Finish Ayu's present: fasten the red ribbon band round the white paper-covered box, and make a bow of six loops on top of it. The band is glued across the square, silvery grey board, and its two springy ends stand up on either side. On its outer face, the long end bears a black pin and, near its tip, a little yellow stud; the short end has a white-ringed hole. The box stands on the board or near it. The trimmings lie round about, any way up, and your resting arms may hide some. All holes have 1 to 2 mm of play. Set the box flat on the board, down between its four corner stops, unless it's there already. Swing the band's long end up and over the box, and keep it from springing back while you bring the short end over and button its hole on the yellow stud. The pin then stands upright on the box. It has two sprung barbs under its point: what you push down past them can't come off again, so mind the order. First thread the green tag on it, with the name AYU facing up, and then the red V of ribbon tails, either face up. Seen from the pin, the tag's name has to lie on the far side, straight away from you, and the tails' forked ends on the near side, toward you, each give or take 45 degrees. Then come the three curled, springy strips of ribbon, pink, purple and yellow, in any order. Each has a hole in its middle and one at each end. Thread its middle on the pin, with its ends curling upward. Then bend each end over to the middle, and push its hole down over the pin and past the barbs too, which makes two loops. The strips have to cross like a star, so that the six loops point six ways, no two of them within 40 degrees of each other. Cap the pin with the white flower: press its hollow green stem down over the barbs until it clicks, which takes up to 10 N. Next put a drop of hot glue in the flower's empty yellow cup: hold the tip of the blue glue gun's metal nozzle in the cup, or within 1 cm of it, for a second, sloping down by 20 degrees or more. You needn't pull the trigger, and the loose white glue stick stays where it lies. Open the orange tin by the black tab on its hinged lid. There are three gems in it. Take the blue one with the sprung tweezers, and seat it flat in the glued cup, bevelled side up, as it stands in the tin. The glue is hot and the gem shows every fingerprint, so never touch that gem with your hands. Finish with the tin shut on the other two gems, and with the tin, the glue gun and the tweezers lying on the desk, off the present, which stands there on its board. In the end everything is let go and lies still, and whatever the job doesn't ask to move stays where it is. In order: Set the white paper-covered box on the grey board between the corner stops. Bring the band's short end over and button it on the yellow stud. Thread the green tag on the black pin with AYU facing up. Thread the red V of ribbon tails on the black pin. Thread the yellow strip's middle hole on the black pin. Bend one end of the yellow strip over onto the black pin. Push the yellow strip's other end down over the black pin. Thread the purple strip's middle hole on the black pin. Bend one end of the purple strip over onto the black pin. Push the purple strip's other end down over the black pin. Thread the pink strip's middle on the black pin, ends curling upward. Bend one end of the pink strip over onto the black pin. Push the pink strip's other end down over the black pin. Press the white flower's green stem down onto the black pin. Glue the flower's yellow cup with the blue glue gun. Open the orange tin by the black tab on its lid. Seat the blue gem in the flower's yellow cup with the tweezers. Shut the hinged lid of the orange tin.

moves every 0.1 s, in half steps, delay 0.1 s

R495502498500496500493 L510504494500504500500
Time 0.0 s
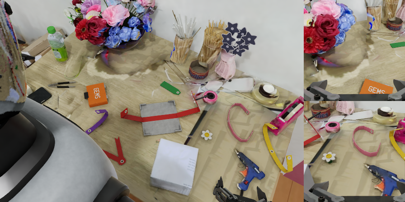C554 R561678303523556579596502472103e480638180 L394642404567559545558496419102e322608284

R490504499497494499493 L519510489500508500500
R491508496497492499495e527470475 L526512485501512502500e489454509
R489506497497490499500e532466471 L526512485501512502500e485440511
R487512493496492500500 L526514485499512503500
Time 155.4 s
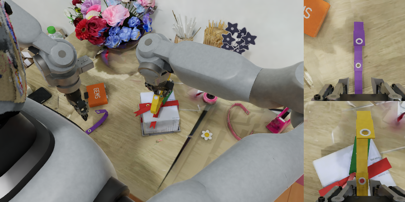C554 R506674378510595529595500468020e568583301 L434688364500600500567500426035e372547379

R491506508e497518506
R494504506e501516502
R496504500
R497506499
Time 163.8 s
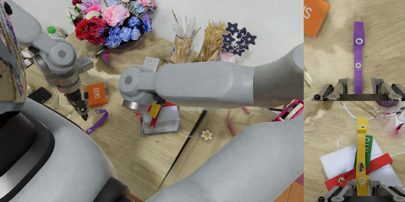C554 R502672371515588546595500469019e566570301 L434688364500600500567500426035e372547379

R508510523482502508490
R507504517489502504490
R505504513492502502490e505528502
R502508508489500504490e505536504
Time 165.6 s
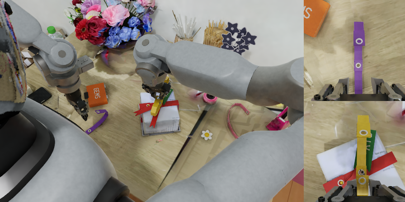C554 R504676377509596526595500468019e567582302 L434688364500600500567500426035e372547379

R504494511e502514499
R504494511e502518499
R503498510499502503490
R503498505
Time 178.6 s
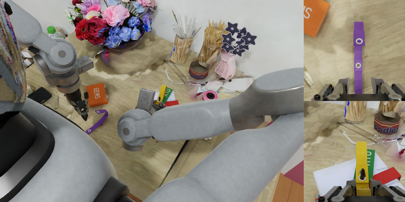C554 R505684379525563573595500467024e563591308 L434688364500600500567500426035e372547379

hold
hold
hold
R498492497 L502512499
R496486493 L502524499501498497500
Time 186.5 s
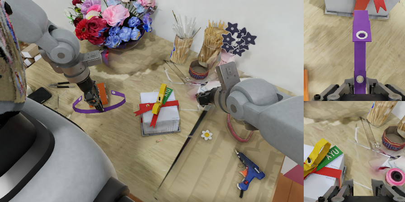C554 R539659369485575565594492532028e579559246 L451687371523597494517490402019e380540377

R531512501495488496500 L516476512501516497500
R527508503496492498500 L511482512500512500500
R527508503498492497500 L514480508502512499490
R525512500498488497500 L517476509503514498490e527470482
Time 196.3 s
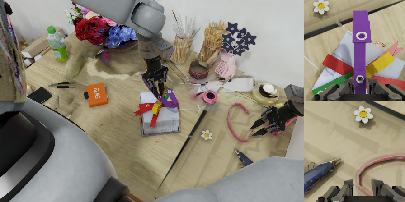C554 R590697352456590502505501600028e576590287 L504678378515597480420500441019e421551386

L500510500
L500510500
L500510500
L500510500
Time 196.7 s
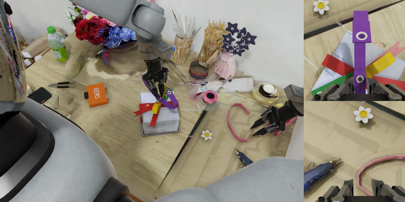C554 R590697352456590502505501600028e576590287 L504679378515597480420500441019e422552386

L498512501e497514506
L498510501e495514507
L499508498
L502508499
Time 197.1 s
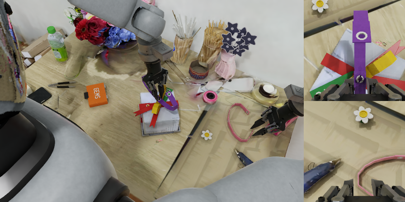C554 R590697352456590502505501600028e576590287 L504681378515597480419500441019e421554387

L500510500
L500510500
L500506500
hold
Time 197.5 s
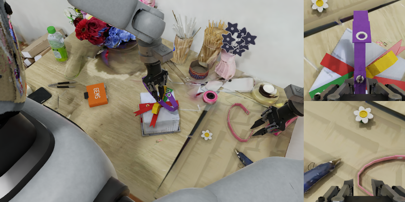C554 R590697352456590502505501600028e576590287 L504682378515597480420500441019e422555387

hold
hold
L500502500500502500514
L500502500500502500512
L498500501500500500508
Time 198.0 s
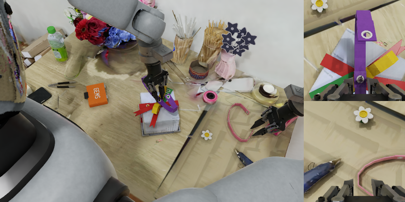C554 R590697352456590502505501600028e576590287 L504682378515597480419500441025e422555387

hold
hold
hold
hold
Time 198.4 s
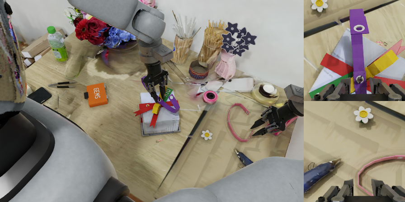C554 R590697352456590502505501600028e576590287 L504683378515597480419500441030e422555387

L497482502
L494462506
L493434513493500495500
L493416516487500489500
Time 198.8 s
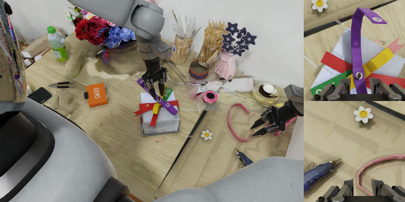C554 R590697352456590502505501600028e576590287 L503678379515597479419499441030e419553387

L491410526486498487500
L490410524485500486500
L486430536481500483511e430518510
L477448545478498481511e431536516
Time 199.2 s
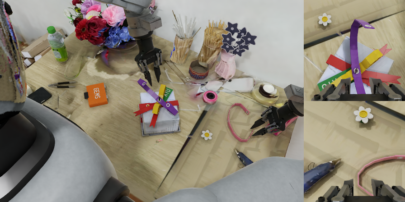C554 R590697352456590502505501600028e576590287 L499659384524591466418500442033e405551387

L478478542480498486518
L486492533487498489513
L490496524491500492508
L489496525491498492500
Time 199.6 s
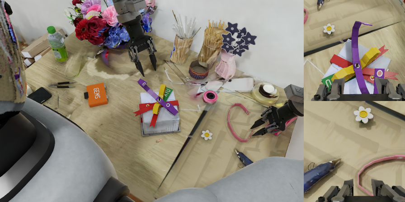C554 R590697352456590502505501600028e576590287 L495657390531585457419500442050e397556389

L491496521491498492500
L490496519492500493500
L495496516493500495500
L497496515495498496511
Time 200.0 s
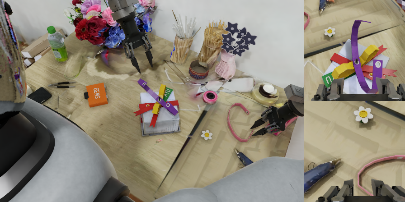C554 R590697352456590502505501600028e576590287 L492656394535580451419500442051e394560391

L494498515495498496511
L495496512494500494508
L496498514494500494500
L498498513495500496500
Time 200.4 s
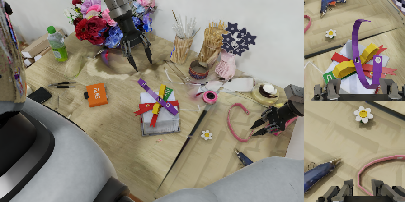C554 R590697352456590502505501600028e576590287 L491656396537577448419500441062e393563391

L497498511
L499496510496500498500
L498496508495500496500
L497498511e504496500
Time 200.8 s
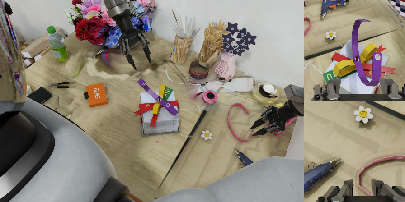C554 R590697352456590502505501600028e576590287 L489656398538575446419500442062e393564392

L499496510496498498500e506492499
L497498511498500497500
L496500509498500497500
L495500507496500498500
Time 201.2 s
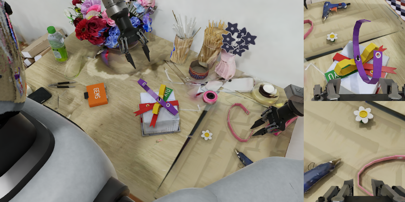C554 R590697352456590502505501600028e576590287 L489656399540573445419500441062e393564392

L496498509
L499498510496498498500
L499496510495498496500
L498498508e507496501
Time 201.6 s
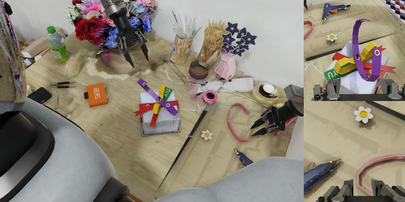C554 R590697352456590502505501600028e576590287 L488656401541571443419499441062e393565392

L501496506e508490498
L502498503
L504498502
L503498501
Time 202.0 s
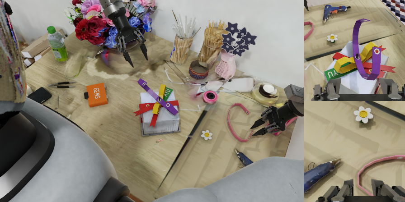C554 R590697352456590502505501600028e576590287 L487656401542570443419500441062e392564392

L503498501
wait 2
L503500489506500494493
L503502477512500489493
L498504464511502487494
L497504463508502491500
L498504464508502491491
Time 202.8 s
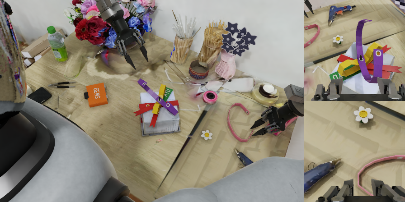C554 R590697352456590502505501600028e576590287 L488657398548572449420512441055e386562390

L500504463512500489492
L496506461512500489494
L497504463508502491500
L498504464510502490491
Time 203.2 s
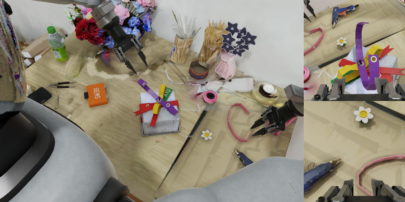C554 R590697352456590502505501600028e576590287 L489657392554572456422524442047e377561387

L499504466512500489492
L499506462510500490495
L500506463508500491500
L501506465508500491495
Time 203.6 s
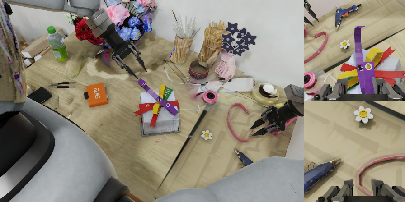C554 R590697352456590502505501600028e576590287 L489658388560571462424534444039e371562385

L504510466510502490495
L504508470508502493500
L506512478
L514514488
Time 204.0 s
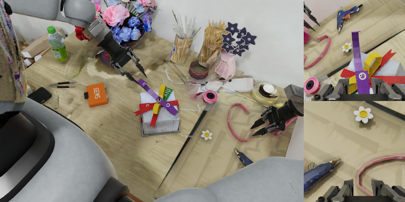C554 R590697352456590502505501600028e576590287 L490660383564569466426542447035e366563383

L507514492
L502504496
L500500500500500500478
L500500500500500500478
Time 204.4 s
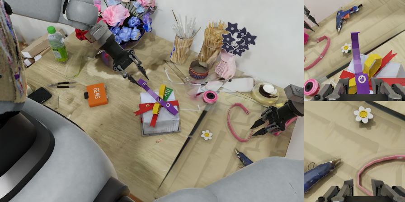C554 R590697352456590502505501600028e576590287 L491661382564569466426542447028e368563384

L500502500500500500484
L500502500500500500493
L500500500500500500493
L500500500500500500493
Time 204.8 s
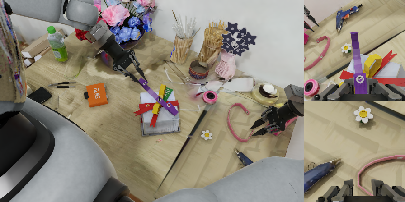C554 R590697352456590502505501600028e576590287 L491661381564569466426542447020e370562385

L509508500500498512490
L518514499501496522490
L521512497501498522490
L520514498501498522504
L519516501502498524500
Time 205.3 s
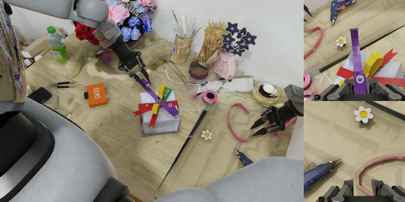C554 R590697352456590502505501600028e576590287 L495664381554578468423531445020e378559387

L520514498501498522490
L516516500502498520490
L513516502503498517490
L512514500502498515504
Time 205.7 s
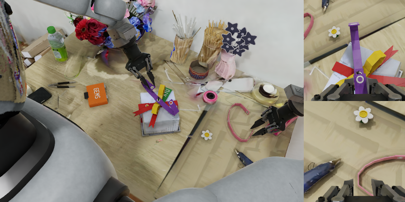C554 R590697352456590502505501600028e576590287 L498667381541586470419519444020e392554388

L510512501501498513500
L510512501500498512490e532504505
L507512501500498509490
L507510501500498509490
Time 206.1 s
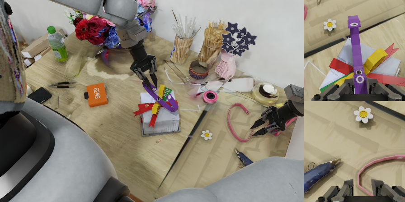C554 R590697352456590502505501600028e576590287 L500670381534589471419512443020e400554389

L506510499500500509504
L507508501501500506500
L505508502501498506490
L503506501
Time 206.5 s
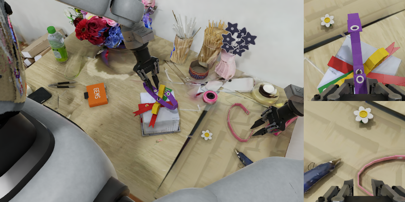C554 R590697352456590502505501600028e576590287 L501671381529591471419508442020e404554389

L504506500500500504504
L504508500498500505500
L504508500500500504490
L503508501501498506490
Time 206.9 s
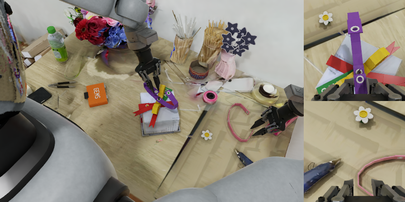C554 R590697352456590502505501600028e576590287 L501673381526592471419505442020e408554389

L504508500501498506504
L504508500499500507500
L504508500499500507490
L505508502501498506490
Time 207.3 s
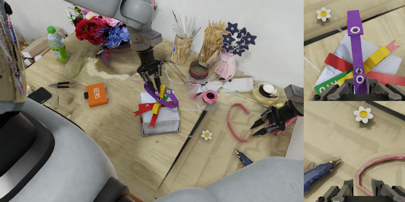C554 R590697352456590502505501600028e576590287 L502675381521594472419501442020e412554389

L503504501501498502504
hold
L502500499500500500490
hold
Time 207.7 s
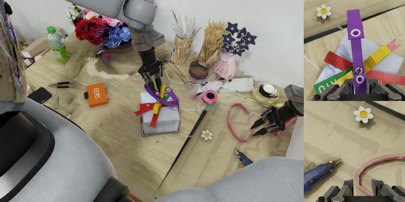C554 R590697352456590502505501600028e576590287 L502675381521594472419501441020e413554388

L502500499500500500504
hold
L500500500500500500490
L502500496
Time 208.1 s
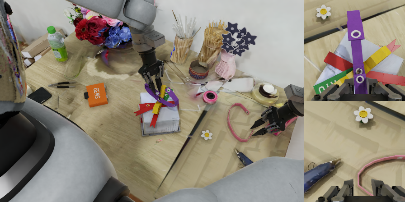C554 R590697352456590502505501600028e576590287 L502675381521594472419500441020e414554388

L504500495500500500504
L507500492
L507500492500500500490
L506500490
